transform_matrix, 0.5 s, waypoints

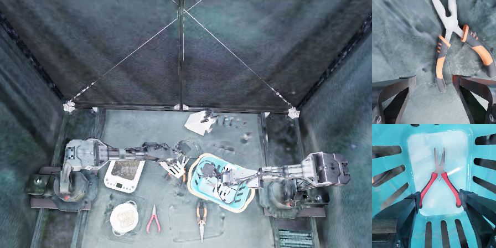R 23 -183 67, 7 14 -99, 90 -43 0, 52. L 91 48 39, -1 2 -100, -69 -73 -1, 51. Camera -241 -26 1255, 43 0 -90, 3 -100 1
right matrix: 0.429 0.901 0.070 0.023 0.889 -0.435 0.142 -0.183 0.158 0.001 -0.987 0.067; gripper: 0.052
left matrix: 0.725 -0.689 -0.007 0.091 -0.688 -0.725 0.024 0.048 -0.022 -0.012 -1.000 0.039; gripper: 0.051

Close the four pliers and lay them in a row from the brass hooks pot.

right matrix: 0.422 0.903 0.076 0.025 0.892 -0.429 0.142 -0.182 0.161 0.007 -0.987 0.058
left matrix: 0.727 -0.687 -0.005 0.092 -0.687 -0.727 0.017 0.047 -0.015 -0.009 -1.000 0.040; gripper: 0.052
